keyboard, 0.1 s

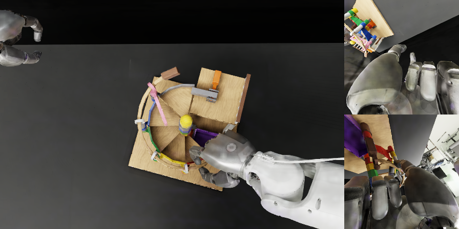R 61 890 60, -37 92 -14, 38 1 -93, 6, tips -43 -87 191, -41 -98 190, -26 -77 96, -8 -80 90, 10 -86 79. L -292 779 311, 26 96 2, -10 0 100, 23, tips -46 79 193, -44 109 193, -25 79 99, -6 81 93, 14 87 84. Camera 1030, 0 98 20, 100 0 0

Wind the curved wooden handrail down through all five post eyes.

R> d1 f1 q1 x6 L> z2
